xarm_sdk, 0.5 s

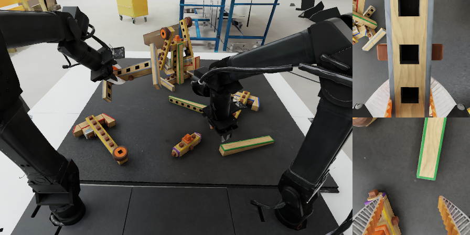R 250 -132 102, 14 -14 -98, -89 -44 -7, 64. L 361 203 251, 45 -52 -72, -88 -13 -46, 31. Camera -218 11 557, 77 0 -64, 1 -100 1
right.set_servo_cartesian([250.3, -132.1, 102.5, -176.1, -10.8, -64.4])
right.set_gripper_position(597)
left.set_servo_cartesian([360.8, 202.7, 250.7, -147.8, -31.1, -99.4])
left.set_gripper_position(294)

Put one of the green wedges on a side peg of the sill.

right.set_servo_cartesian([250.7, -170.2, 69.6, -179.8, -26.0, -70.0])
right.set_gripper_position(599)
left.set_servo_cartesian([359.4, 198.0, 256.6, -146.9, -32.8, -100.8])
left.set_gripper_position(182)
